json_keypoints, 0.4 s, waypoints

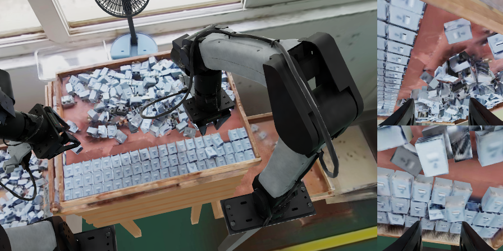R 206 -137 75, -21 -2 -98, 19 -98 -2, 36. L 240 187 105, 19 -42 -89, 92 40 0, 48. Camera -116 -6 737, 45 -11 -88, -22 -97 1
{"right": {"points": [231.6, -134.0, 192.0, 200.9, -109.5, 75.3, 211.8, -164.4, 74.3]}, "left": {"points": [217.5, 237.6, 211.8, 271.1, 200.5, 105.3, 208.4, 173.3, 105.2]}}

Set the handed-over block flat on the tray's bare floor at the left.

{"right": {"points": [223.5, -146.5, 156.3, 193.0, -126.6, 38.5, 210.9, -179.9, 38.3]}, "left": {"points": [217.6, 237.6, 211.7, 271.0, 200.5, 105.2, 208.3, 173.2, 105.2]}}
